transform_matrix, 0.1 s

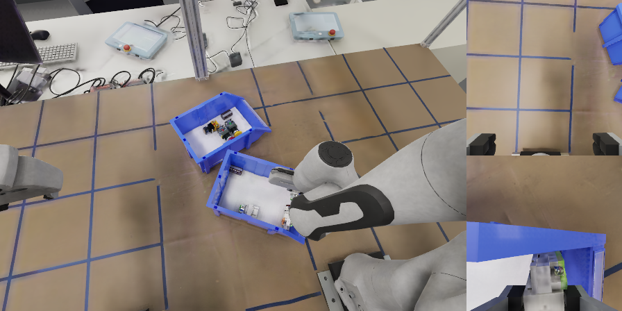R 296 -238 101, 0 2 -100, -47 -88 -2, 28. L 328 373 387, 0 -2 -100, 3 -100 2, 78. Camera 152 9 799, 40 -9 -91, -21 -98 0
right matrix: 0.881 -0.474 0.002 0.296 -0.474 -0.880 0.023 -0.238 -0.009 -0.021 -1.000 0.101; gripper: 0.028
left matrix: 1.000 0.031 0.001 0.328 0.031 -0.999 -0.021 0.373 0.001 0.021 -1.000 0.387; gripper: 0.078

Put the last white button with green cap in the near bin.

right matrix: 0.879 -0.476 0.006 0.296 -0.476 -0.879 0.025 -0.238 -0.007 -0.025 -1.000 0.088; gripper: 0.000
